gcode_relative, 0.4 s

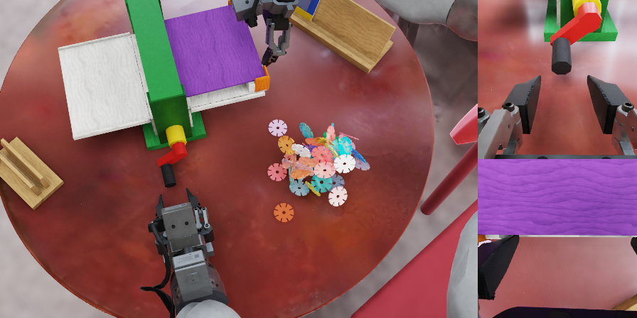R 546 -430 87, 12 26 -96, 90 -43 -1, 98. L 427 -147 36, 81 -38 -44, -42 -91 0, 45. Camera 93 -8 971, 31 -26 -91, -65 -76 0

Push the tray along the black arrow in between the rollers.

T1 G91 G1 X7.9 Y15.2 Z0.0 A0.0 B0.0 C0.0 S98.4
T2 G91 G1 X0.0 Y0.0 Z0.0 A0.0 B0.0 C0.0 S44.0
